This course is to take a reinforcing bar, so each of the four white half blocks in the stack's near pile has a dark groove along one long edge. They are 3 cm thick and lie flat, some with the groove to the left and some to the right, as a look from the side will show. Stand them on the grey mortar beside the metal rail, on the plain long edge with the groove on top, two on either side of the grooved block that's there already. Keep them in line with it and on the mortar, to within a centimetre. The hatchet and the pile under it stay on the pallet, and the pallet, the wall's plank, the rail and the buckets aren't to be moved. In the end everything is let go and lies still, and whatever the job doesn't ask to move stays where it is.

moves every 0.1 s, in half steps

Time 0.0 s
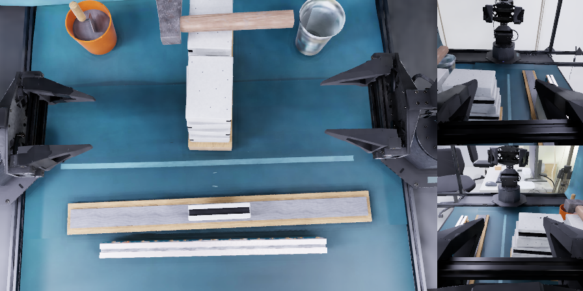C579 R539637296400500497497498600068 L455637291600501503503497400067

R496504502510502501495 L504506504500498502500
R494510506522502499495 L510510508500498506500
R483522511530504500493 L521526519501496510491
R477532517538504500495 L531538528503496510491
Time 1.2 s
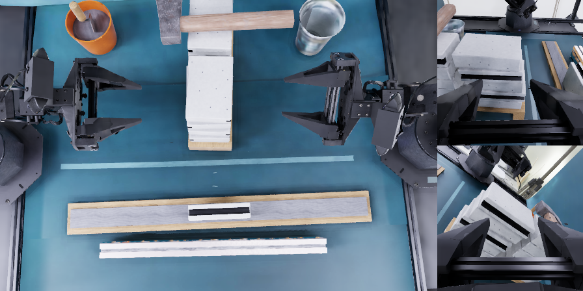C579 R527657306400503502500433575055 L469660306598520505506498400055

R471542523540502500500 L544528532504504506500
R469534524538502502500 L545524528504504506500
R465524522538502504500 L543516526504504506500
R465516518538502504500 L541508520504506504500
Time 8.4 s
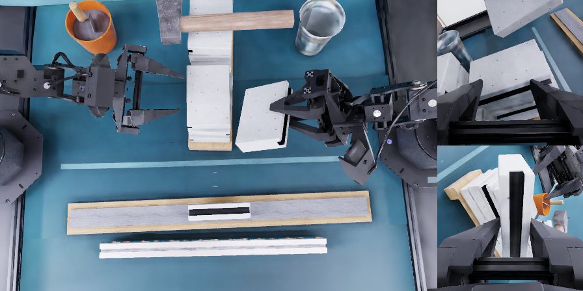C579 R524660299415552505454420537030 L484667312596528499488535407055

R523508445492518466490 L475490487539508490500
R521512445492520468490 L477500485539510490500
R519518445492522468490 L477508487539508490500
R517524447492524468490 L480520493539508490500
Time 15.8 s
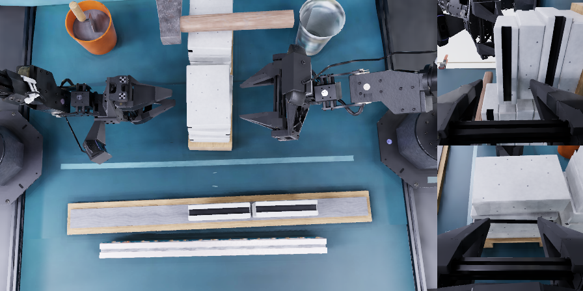C579 R510676311412546504503498600054 L480676313600500502500600500055

R498512504499494516500
R500512502497492516500
R500512500497490520500
R502512500497494514500
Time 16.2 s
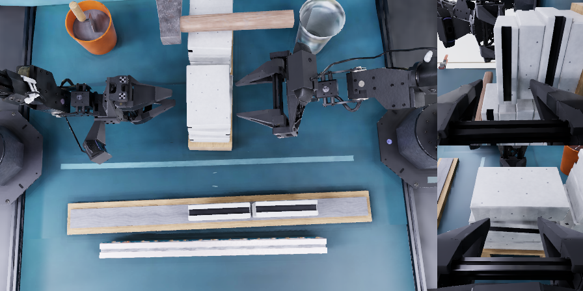C579 R508675312406535499499499600054 L480676313600500502500600500055

R506512500498498506500
R508516496
R508514496
R508514496
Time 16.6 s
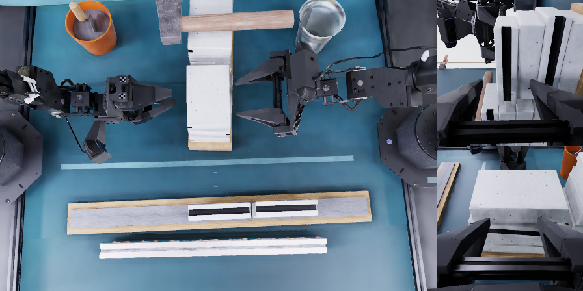C579 R508675312406533498498499600054 L480676313600500502500600500055

R508514496
R506510496
R504508498
R502504498
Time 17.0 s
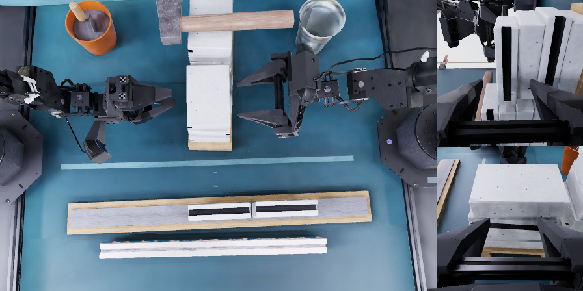C579 R509677312406534498498500600054 L480676313600500502500600500055

hold
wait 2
R488500499 L512500503
R474500499 L524502505
R456496498 L530504506
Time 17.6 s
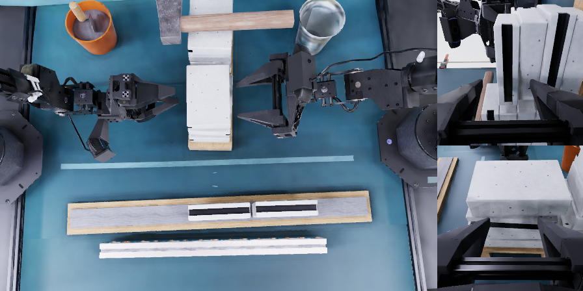C579 R508678312406535499499500600054 L482676314600499502501600501055

R440488497 L532504506
R444488497 L522504499
R450488497 L512502497
R466488498 L506500496498500500463
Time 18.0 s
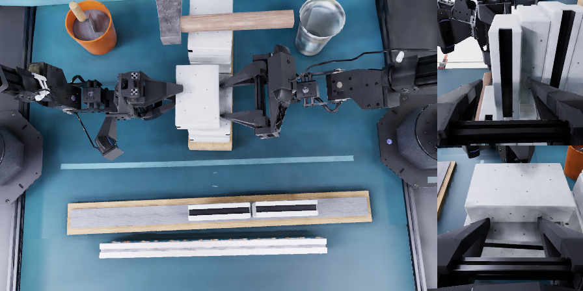C579 R500679312406535499499500600054 L485676315600499502501600501048

R478486499 L504502494498500500463
R488486499 L502502494498500500477
R492486498 L504500494498500500489
R496486498 L502500494498502500489
R502484498 L502500494498502500489
R510486499 L500492494
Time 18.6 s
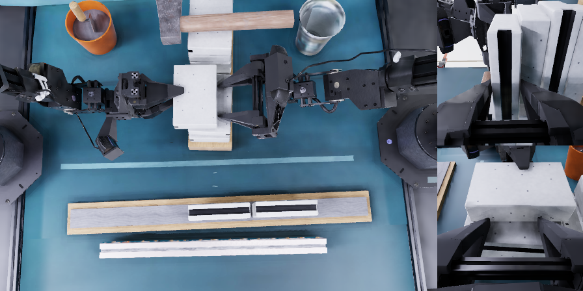C579 R500679311407535499498500600054 L485676315600499503501600501030

R518486499 L498482494
R516484501 L496476494
R512488501 L496472494
R510488505 L494474496
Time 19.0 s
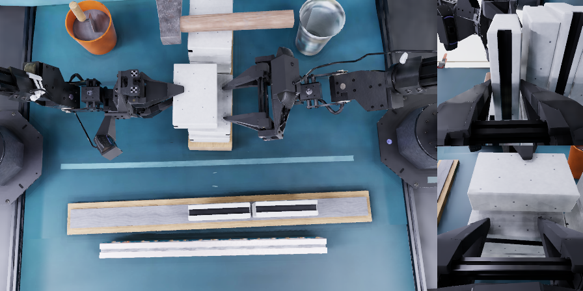C579 R502679310406535498498500600054 L485673315600500502500600500030

R508486504 L492478496
R508486506 L492478498
R508486504 L490478499
R504486504 L492482500
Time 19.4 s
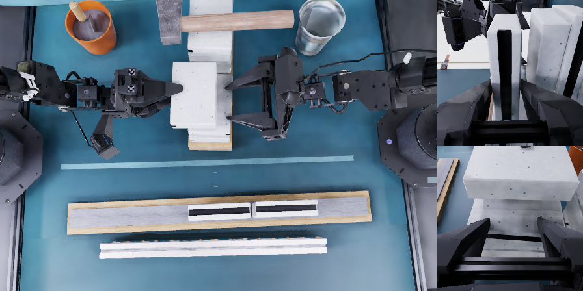C579 R504679311406535498497500600054 L484670314600500502500600500030

R502486504 L494488500
R502488504 L494494500
R500486504 L494494500
R500488504 L494494500
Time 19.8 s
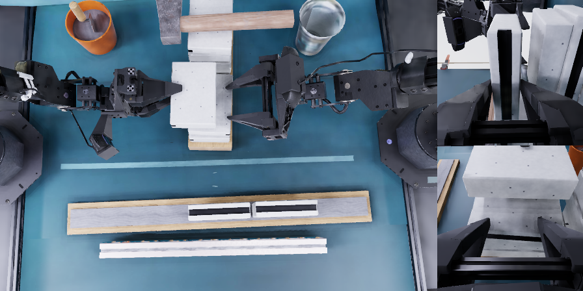C579 R504678311406535498498499600054 L484670314600500502500600500030

R500490504 L494494500
R500496504 L496494502
R498496502
hold
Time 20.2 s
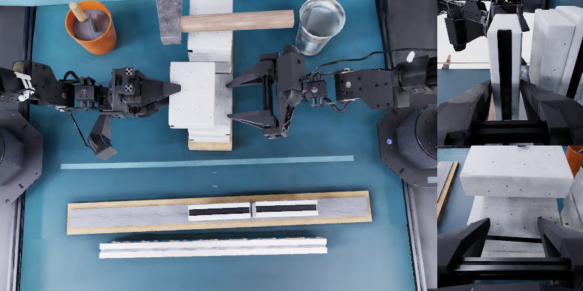C579 R504677311406534498498499600054 L484669314600499502501600500030

hold
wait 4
L496500496492500510490
L494494492485500517490
L485486481479498525490
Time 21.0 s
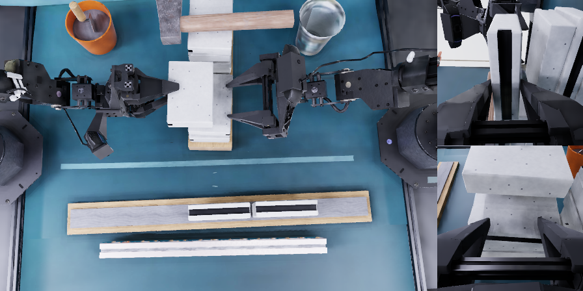C579 R504677311406534498498499600054 L483668314600506503494600493030

L477484471474496531490
R502498500510496501500 L474480457476494535490
R506498500520494503500 L474480451476494537490
R514498499532492506500 L473484447478490537490
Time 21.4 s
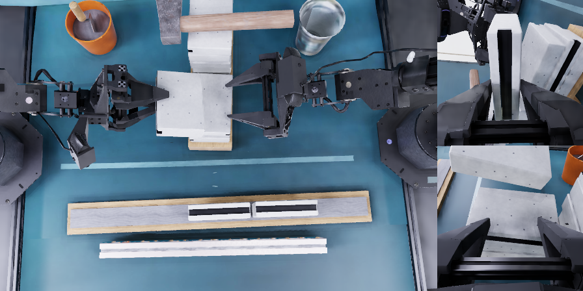C579 R504676311406533498495491600054 L477665307596527505475593475030

R522498499538490506500 L475486447480488537490
R528498497542490506500 L479488445480486535490
R530500498542492506500 L483486445482484535490
R532500496540492506500 L485492443482482533490
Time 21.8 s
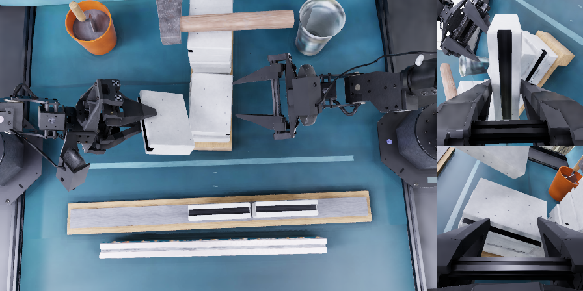C579 R508675311404528501490465593054 L472665298586550509458580458030

R532502492540492506500 L487498441482480533490
R533508490540492508500 L491502443490480532490
R531510488540492508500 L491504443488480531490
R527522487540494506500 L493512442488478531490
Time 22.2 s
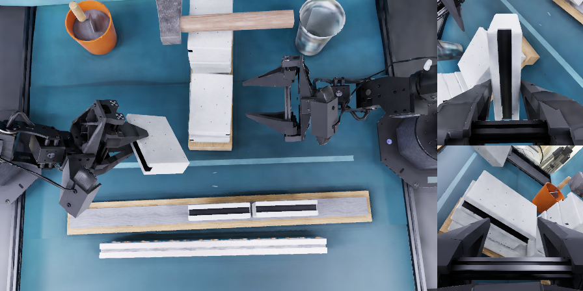C579 R513674311402521503489440579054 L468667289573567514450566443030

R523530487540494506500 L495516442486476531490
R516538491538494504500 L497522440486476531490
R512542493538494504500 L497522442486474531490
R506540494540496504500 L499524444486474529490
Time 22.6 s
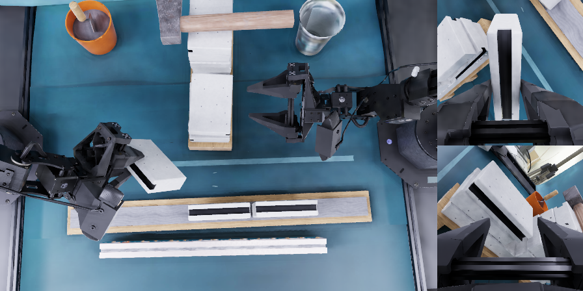C579 R514677310401514504491421560054 L465672280555581518451549428030

R504536496540496504500 L501526444486472529490
R502534494540496504500 L503528446487472527490
R500532496540496504500 L505528446487472527490
R498528494540498504500 L507528450485472525490
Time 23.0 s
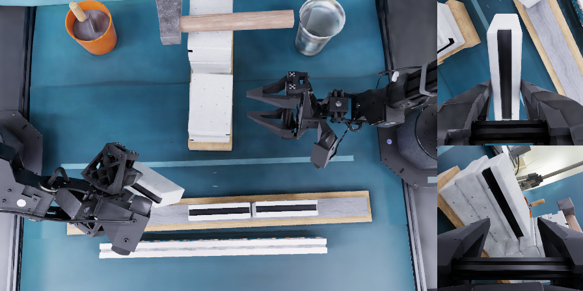C579 R514681311401509506494407537054 L464677272537591518460533414030

R496522494540498506500 L508528452485472525490
R494516492540498506500 L510526456485470523490
R494512494542498506500 L510526456485470523490
R496510492538498504500 L514526461485470523490
